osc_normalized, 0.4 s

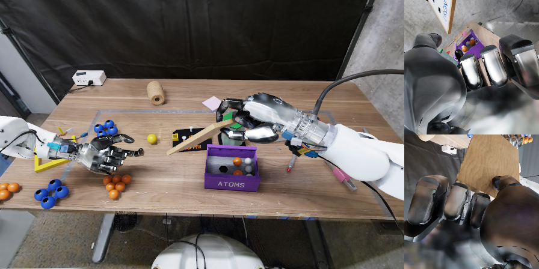R 376 -12 289, 8 83 -55, -73 -33 -60, 7, tips -16 -151 236, -17 -169 237, -3 -138 146, 20 -138 142, 36 -148 131. L 420 222 165, -9 -92 39, -8 -38 -92, 30, tips -29 148 229, -31 186 230, -6 148 137, 11 154 131, 27 162 117. Camera 30 23 631, 68 1 -73, 1 -100 -1

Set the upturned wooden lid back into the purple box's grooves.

[-0.029, 0.277, -0.015, 0.062, -0.401, 0.171, 1.00, 0.000, 0.000, 0.000, 0.000, 0.000, 0.000, 0.000, 0.000, 0.000, 0.000, 0.000, 0.000, 0.000, 0.000, 0.000, -0.057, -0.114, 0.091, -0.148, 0.313, 0.163, 0.35, 0.000, 0.000, 0.000, 0.000, 0.000, 0.000, 0.000, 0.000, 0.000, 0.000, 0.000, 0.000, 0.000, 0.000, 0.000]
